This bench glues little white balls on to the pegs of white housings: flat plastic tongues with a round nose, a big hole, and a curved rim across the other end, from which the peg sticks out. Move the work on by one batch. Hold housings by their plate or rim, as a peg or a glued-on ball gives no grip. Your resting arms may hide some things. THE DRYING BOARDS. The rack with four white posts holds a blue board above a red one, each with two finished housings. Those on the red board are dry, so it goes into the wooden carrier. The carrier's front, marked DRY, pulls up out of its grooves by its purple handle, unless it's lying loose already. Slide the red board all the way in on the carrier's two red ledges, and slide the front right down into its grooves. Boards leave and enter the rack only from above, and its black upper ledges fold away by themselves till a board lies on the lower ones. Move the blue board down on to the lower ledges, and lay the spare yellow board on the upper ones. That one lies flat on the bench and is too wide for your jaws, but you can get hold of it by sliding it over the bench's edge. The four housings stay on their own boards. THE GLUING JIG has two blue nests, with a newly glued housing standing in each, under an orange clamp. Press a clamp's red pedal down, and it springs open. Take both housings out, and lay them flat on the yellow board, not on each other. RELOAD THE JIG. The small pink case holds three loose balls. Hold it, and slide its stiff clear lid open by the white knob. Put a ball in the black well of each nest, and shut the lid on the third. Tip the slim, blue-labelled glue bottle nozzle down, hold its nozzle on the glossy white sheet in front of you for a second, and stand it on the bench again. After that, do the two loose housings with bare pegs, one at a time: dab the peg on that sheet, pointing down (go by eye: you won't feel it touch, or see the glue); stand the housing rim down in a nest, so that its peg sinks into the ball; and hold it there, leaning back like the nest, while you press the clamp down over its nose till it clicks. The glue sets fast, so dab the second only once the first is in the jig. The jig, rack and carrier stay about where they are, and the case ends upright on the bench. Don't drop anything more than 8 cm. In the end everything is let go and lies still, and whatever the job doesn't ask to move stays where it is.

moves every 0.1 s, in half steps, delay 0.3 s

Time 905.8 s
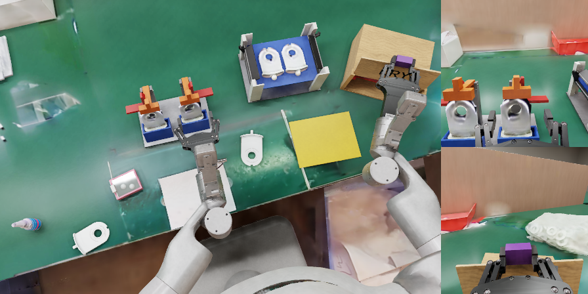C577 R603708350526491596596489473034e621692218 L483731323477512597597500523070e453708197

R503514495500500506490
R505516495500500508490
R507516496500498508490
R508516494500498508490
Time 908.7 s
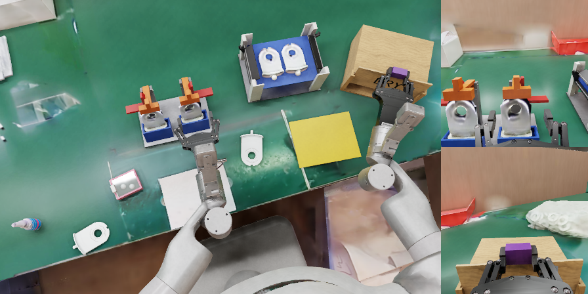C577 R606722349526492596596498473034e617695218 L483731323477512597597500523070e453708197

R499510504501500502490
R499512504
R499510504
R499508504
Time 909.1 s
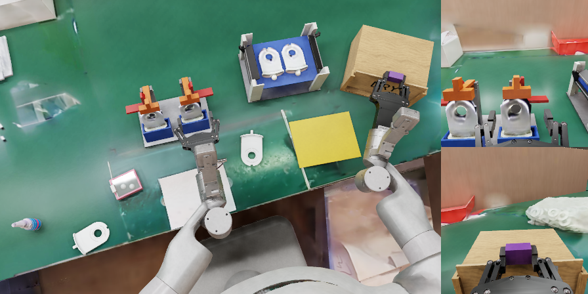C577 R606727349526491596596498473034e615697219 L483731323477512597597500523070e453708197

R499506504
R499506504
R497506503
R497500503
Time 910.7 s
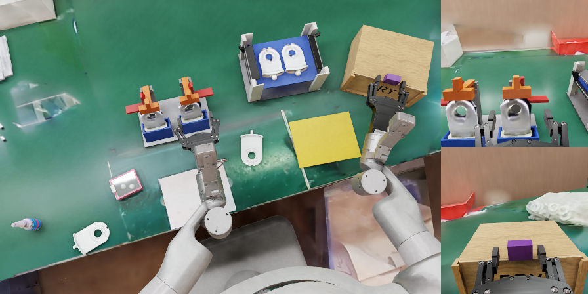C577 R605731347527492596596500473055e613698219 L483731323477512597597500523070e453708197

R459512491468488502500
R453514496467484501500
R455512498467484501500
R457512499465486501500
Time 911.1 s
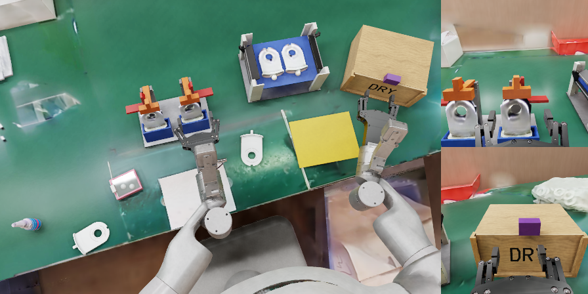C577 R598736339522508597598496478055e617694212 L483731323477512597597500523070e453708197

R456508501465486499500
R456508503467484500500
R455504507468484502500
R454504509467486501500
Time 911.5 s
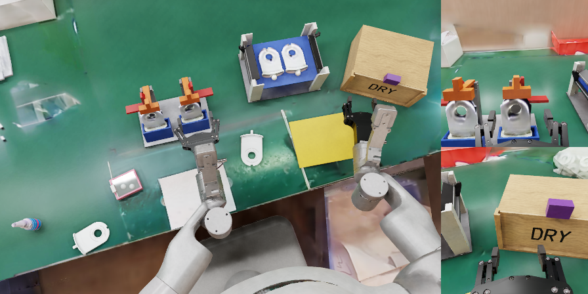C577 R590740338513531594599494489055e622690213 L483731323477512597597500523070e453708197

R454502511467486501500
R455500513468486502500
R462498513473488501500
R467496514477490500500
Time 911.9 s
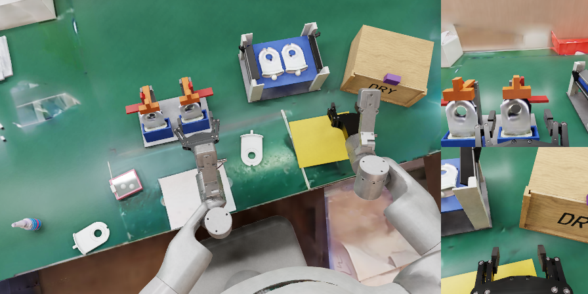C577 R580746336503557582600493502055e624689218 L483731323477512597597500523070e453708197

R474498514481492501500
R484494512492496500500
R487496509494496500500
R484502504489496501500
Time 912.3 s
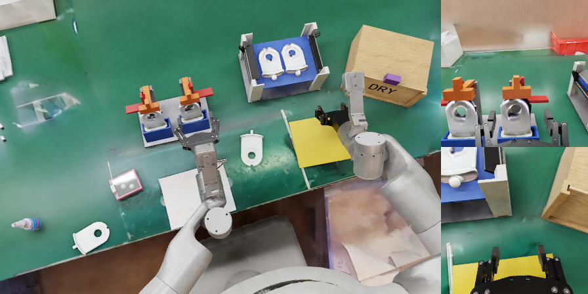C577 R571749336495576565599496513055e622692228 L483731323477512597597500523070e453708197

R486500507491496502500
R485498509494496500500
R488500505492496500500
R488498505492498500500
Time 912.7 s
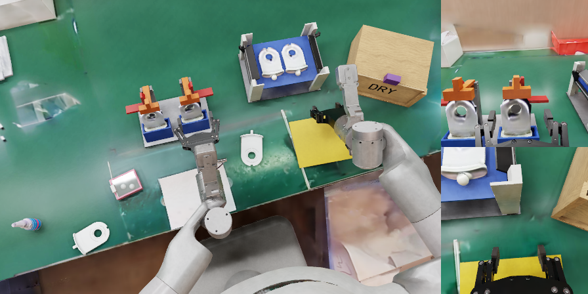C577 R568750336492581559599498516055e620693232 L483731323477512597597500523070e453708197

R488498507494498500500e504492530
R490496508e514486526
R503492511
R504494507
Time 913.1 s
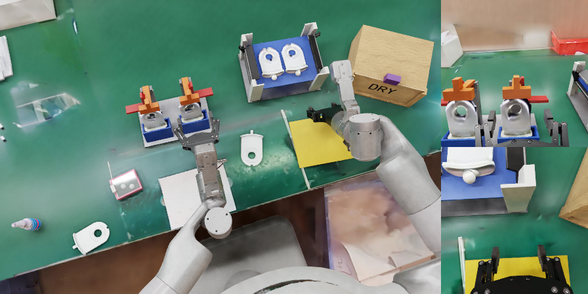C577 R566751336491584553598498519055e618694235 L483731323477512597597500523070e453708197

R503496505
R503496505
R503496505
R503496505
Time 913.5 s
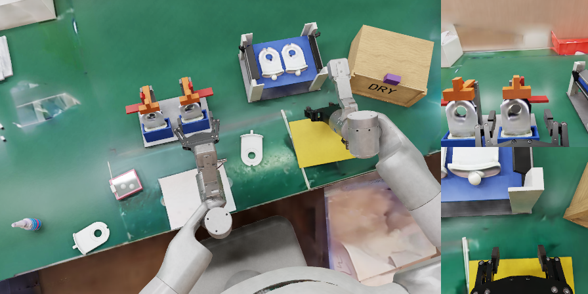C577 R565751336490585552598499520055e620693238 L483731323477512597597500523070e453708197

R501498502
hold
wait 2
R502522501
R502546501500502500500
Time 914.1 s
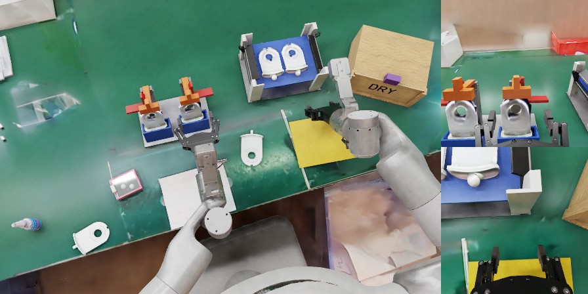C577 R565750337490585552598499520055e620693238 L483731323477512597597500523070e453708197

R507548481
R504534468
R508520446
R514510433
R512506454
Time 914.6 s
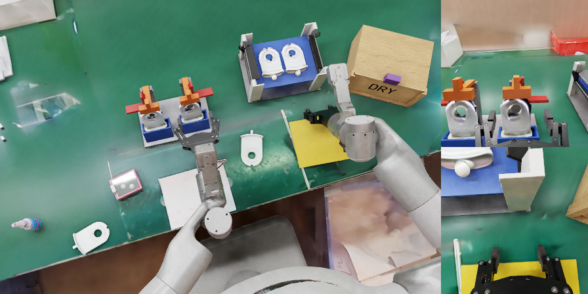C577 R566756336491584553598499519055e620693238 L483731323477512597597500523070e453708197

R511506457
R512504456
R512506454
R510504472
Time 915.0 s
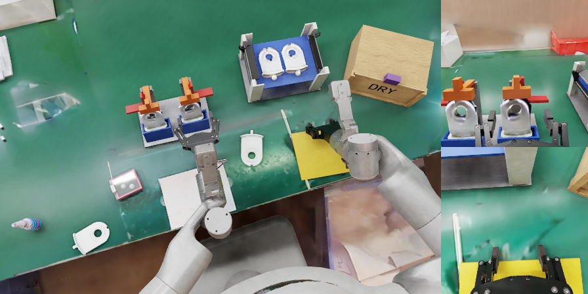C577 R567758326490584553598500519055e624690230 L483731323477512597597500523070e453708197

R507504475
R507504475
R507504475
R508504477
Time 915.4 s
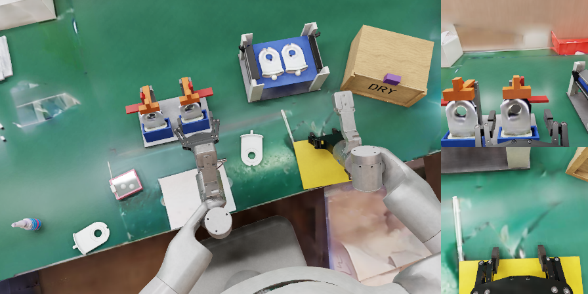C577 R568758320490584553598500519055e626688226 L483731323477512597597500523070e453708197

R507504481
R507504483
R505504483
R505504483
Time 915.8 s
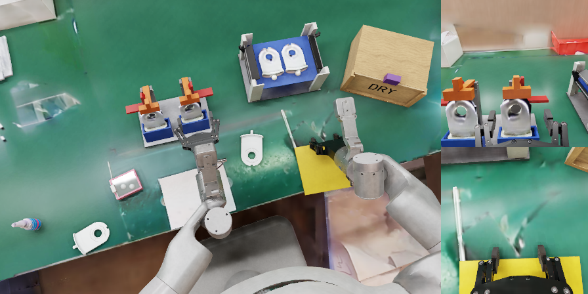C577 R569758316490584553598500519055e628686223 L483731323477512597597500523070e453708197

R504504485
R503504490
R502504492
R502504494
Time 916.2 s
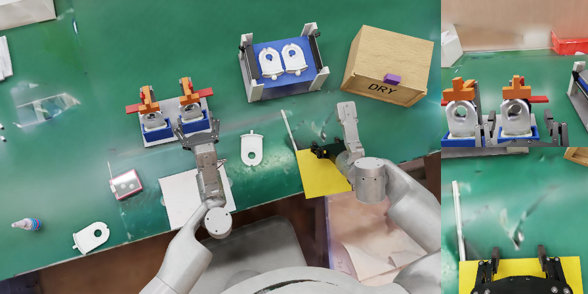C577 R569758314490584553598499519055e629685221 L483731323477512597597500523070e453708197

R502504494
R503504497
R503504497
R503504495
R503504495
R503504495
R501504496
R501504496
R501504496
R501504496
R501504496
R502472494498502506467
R503442490501504513467
R506444485506510522477
R508468469506512533494
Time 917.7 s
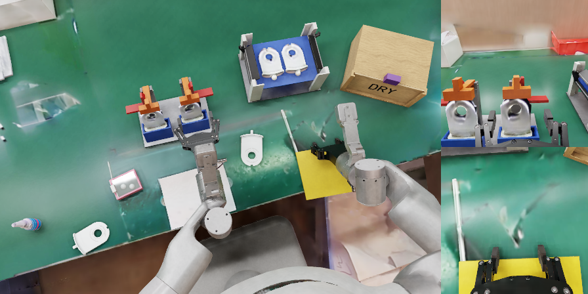C577 R570758313490584553598499519055e629684221 L483731323477512597597500523070e453708197

R514488456505514536500
R516492455505516535500
R516496455503516534500
R515494458503514536500
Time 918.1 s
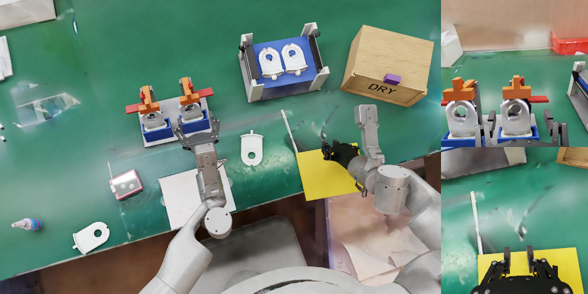C577 R569749311479580556598515514023e633678213 L483731323477512597597500523070e453708197

R517498459505516536500
R519498460505516535500
R519502460503516534500
R518500463505516535500
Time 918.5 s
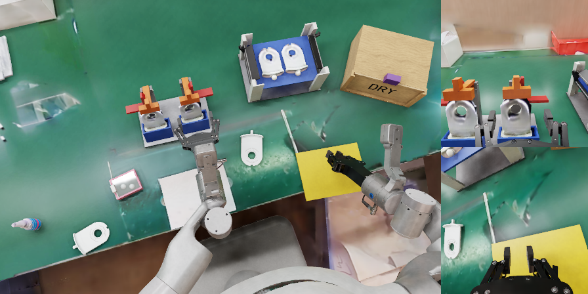C577 R571746303463568563590544506023e631668197 L483731323477512597597500523070e453708197

R516502463505518536500
R516502463505518536500
R514506462505516536500
R514508464505516535500
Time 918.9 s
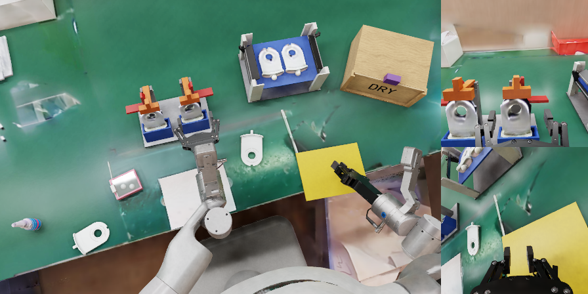C577 R573745295453554570575566500023e627664186 L483731323477512597597500523070e453708197

R514508464507516535500
R511508466507516537500
R513510468507516537500
R510510470507516537500
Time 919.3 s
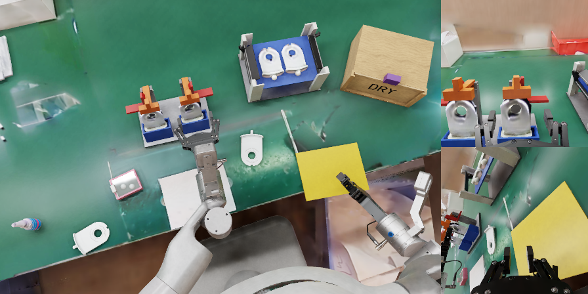C577 R575745288449537577555583496023e621664180 L483731323477512597597500523070e453708197

R510512470507516537500
R508514469507514537500
R508518471507514537500
R507522473507514537500
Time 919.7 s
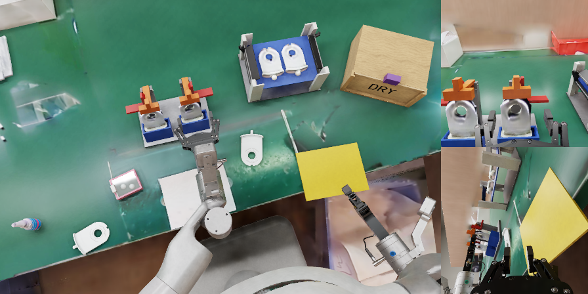C577 R577746281450519584530595496023e615668178 L483731323477512597597500523070e453708197

R505530483505510522500
R502534494502506509500
R499526502
R498522501
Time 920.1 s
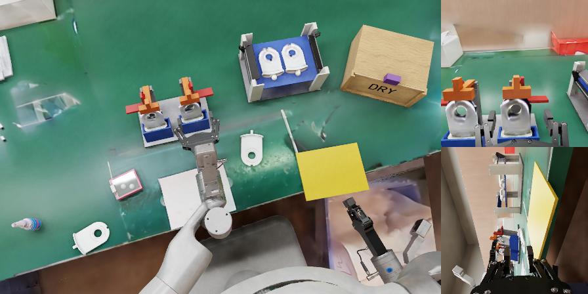C577 R579750274455504589506600499023e610675179 L483731323477512597597500523070e453708197

R498516501501500502500
R498512501
R497510503501500502500
R498512501
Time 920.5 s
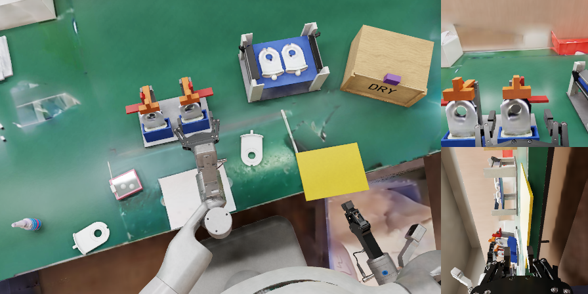C577 R580756273456502590503600499023e608680181 L483731323477512597597500523070e453708197

R496512501501500502500
R496510501
R497504503
R497500503
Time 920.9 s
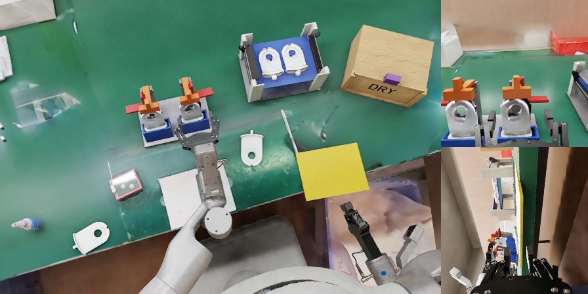C577 R580758272456502590502600499023e607682183 L483731323477512597597500523070e453708197

R497498503
R497498503
R497498503
hold
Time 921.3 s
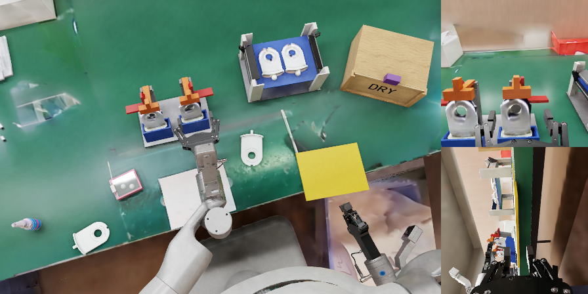C577 R580759272456501590501600499023e607684183 L483731323477512597597500523070e453708197

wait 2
R488500513
R479502525
R476500527
R482500522501498502500
R491500512
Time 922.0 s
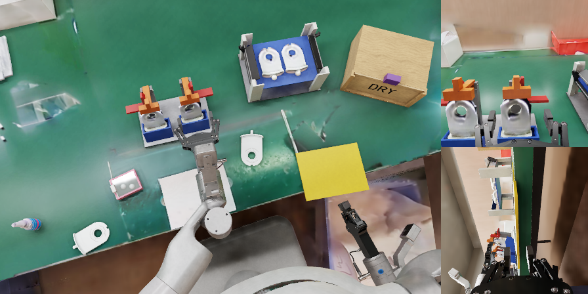C577 R578759274456501590501600499023e606684184 L483731323477512597597500523070e453708197

R493500513
R495502511
R494500513
R494500513
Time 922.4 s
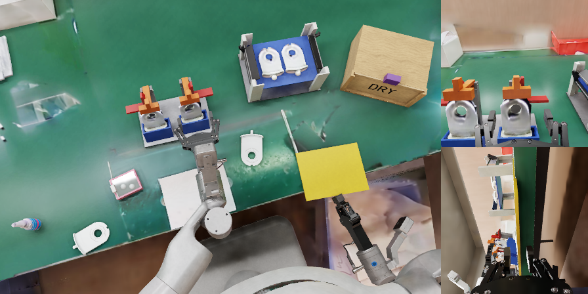C577 R575759278456500590500600500023e605686185 L483731323477512597597500523070e453708197

R494500513
R494500513
R496500509
R497498505
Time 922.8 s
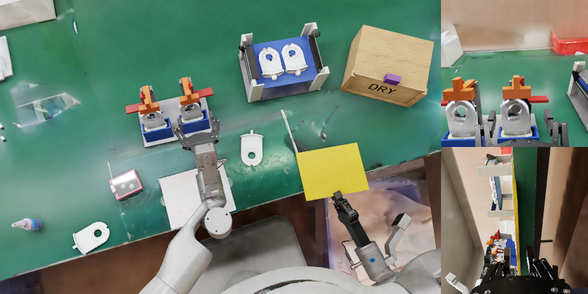C577 R574760280456500590500600500023e605687186 L483731323477512597597500523070e453708197

hold
hold
hold
hold
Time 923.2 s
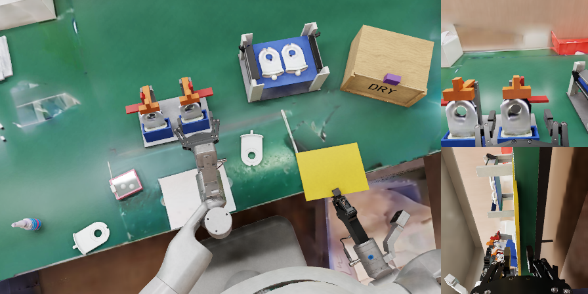C577 R573759282455500590500600500023e605687186 L483731323477512597597500523070e453708197

R500502500500500500477
R502502501500500500477
R502500501500500500487
hold
hold
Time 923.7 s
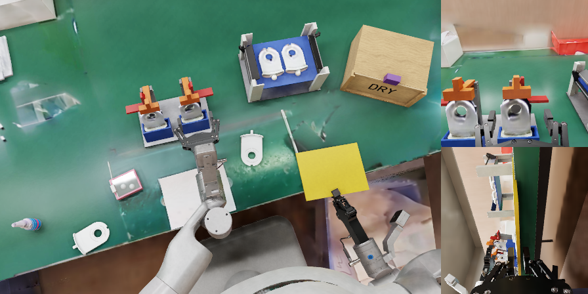C577 R573759282455500589500600500008e605687186 L483731323477512597597500523070e453708197

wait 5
R501470498
R501440498
R498428499501498498497
R496432501501496498497
R476452514501482498497
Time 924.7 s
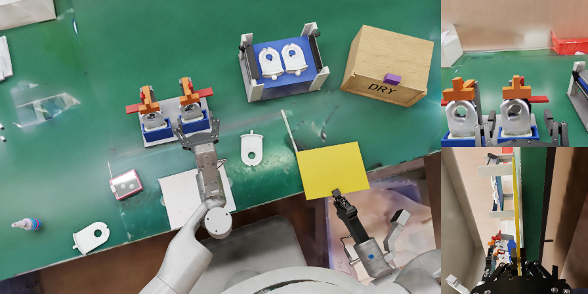C577 R573756282455500589500600500004e606685185 L483731323477512597597500523070e453708197

R458472524500470500497
R449482536502464501497
R444482541502464501497
R441482542502462499497
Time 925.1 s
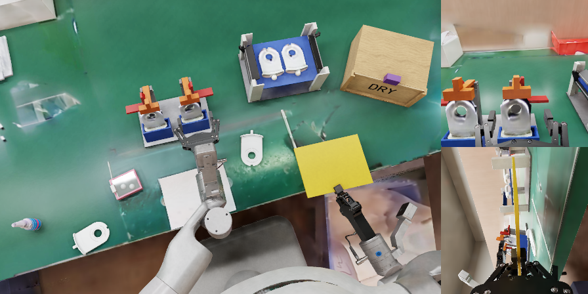C577 R570745283448501586500600499004e611678182 L483731323477512597597500523070e453708197

R440482540504462501497
R464486528504478501497
R471490525502480499497
R465492524500478500497
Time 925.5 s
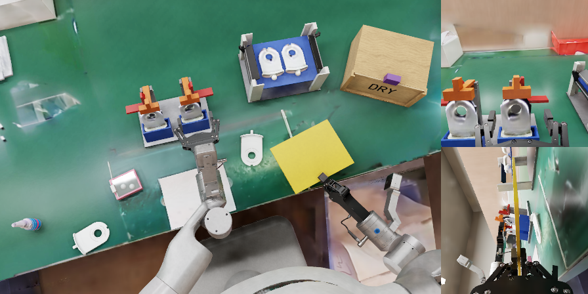C577 R559743290428501570500600498004e618681191 L483731323477512597597500523070e453708197

R465488530504478501497
R479492517504486501497
R484494514502488499497
R480496511500488500497
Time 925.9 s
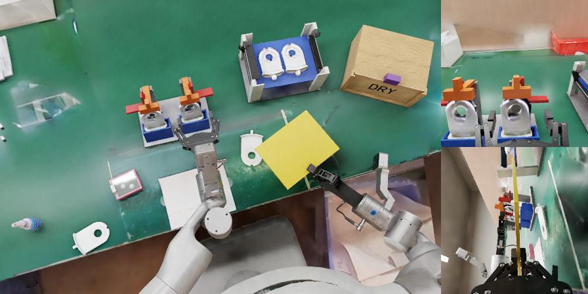C577 R553741294419501559500600498004e621684199 L483731323477512597597500523070e453708197

R481494516502488501497
R484496512502490501497
R487494511502492501497
R487496509502494501497
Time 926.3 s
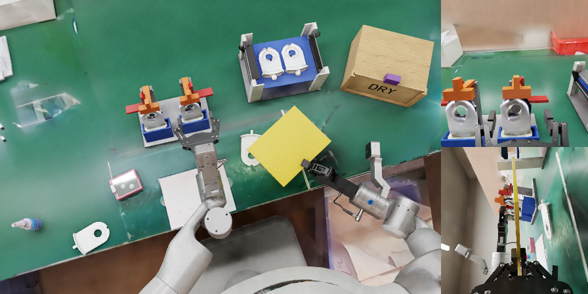C577 R548740297414501550500600499004e623686206 L483731323477512597597500523070e453708197

R489496510502494501497
R487496509500492500497
R489496510502494499497
R494498507
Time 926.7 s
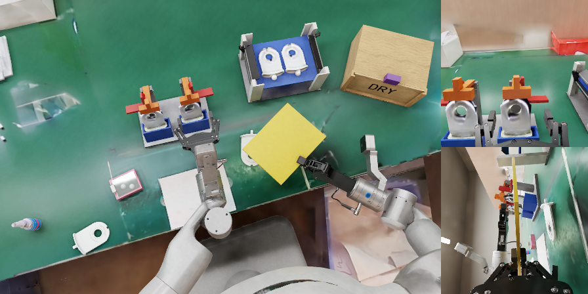C577 R546740298411500546500600499004e623687209 L483731323477512597597500523070e453708197

hold
hold
hold
hold
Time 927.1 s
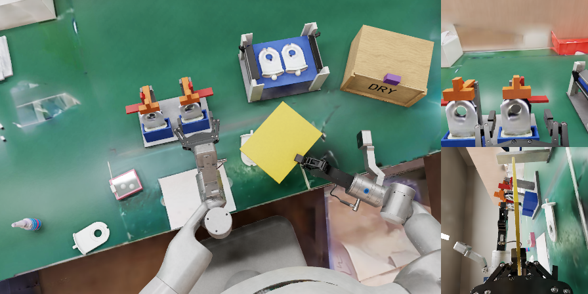C577 R545739300410500543500600499004e623688212 L483731323477512597597500523070e453708197

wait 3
L492502529
L485506558
L478502569
L481500563
L484498560
L487502540
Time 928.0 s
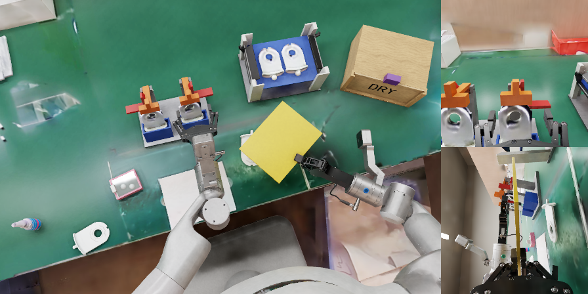C577 R544739300410500543500600500004e623688212 L482732328477512597597500523070e453708201

L492508521
L496518507
L497518503
L498518501
